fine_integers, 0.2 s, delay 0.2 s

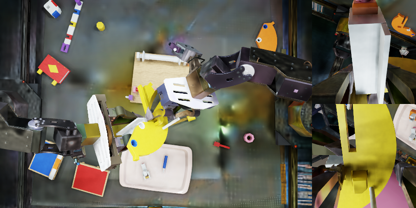R -8 -7 276, -38 65 -66, -2 -72 -69, 55. L -33 28 274, 5 -78 -62, 89 31 -33, 27. Camera -6 -4 846, 4 1 -100, 1 -100 -1
-824,-679,27573,-23313,-1630,4765,5525,-3316,2789,27371,12595,21059,-9857,2699

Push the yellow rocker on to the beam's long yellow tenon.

-810,-619,27655,-23274,-1585,4776,6300,-3122,2774,27374,12531,21088,-9844,0
